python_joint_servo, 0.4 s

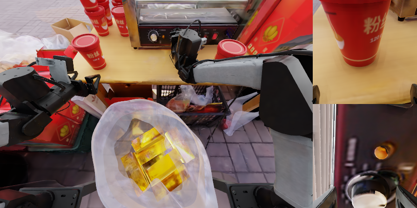R joints 28 138 97 40 29 79, 623 -109 75, 100 -1 0, 0 -19 -98, 62. L joints -10 86 31 39 1 0, 417 274 37, 94 -19 -28, -19 -98 0, 98. Camera 109 -1 344, 49 -1 -87, -2 -100 1
right.servo_j([0.494, 2.405, 1.702, 0.703, 0.502, 1.386])
right.gripper.move(0.062)
left.servo_j([-0.176, 1.506, 0.539, 0.685, 0.020, 0.006])
left.gripper.move(0.098)

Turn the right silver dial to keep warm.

right.servo_j([0.489, 2.416, 1.705, 0.698, 0.470, 1.483])
right.gripper.move(0.043)
left.servo_j([-0.170, 1.459, 0.539, 0.752, 0.010, -0.003])
